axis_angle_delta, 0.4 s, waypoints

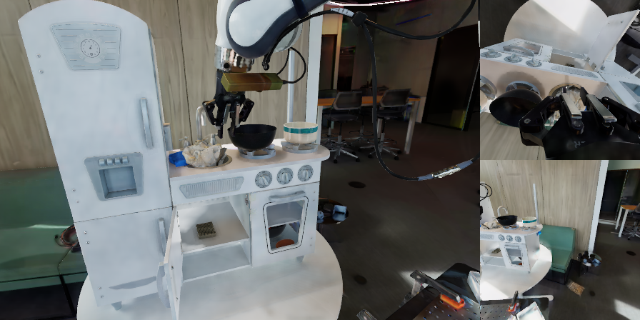R 586 260 383, 29 1 -96, 1 100 1, 34. Camera -4 536 518, 84 -45 -31, -48 -88 -3

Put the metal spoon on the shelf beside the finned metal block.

position: 3.5 0.1 -6.7; rotation: -0.38 0.80 0.46 2.3
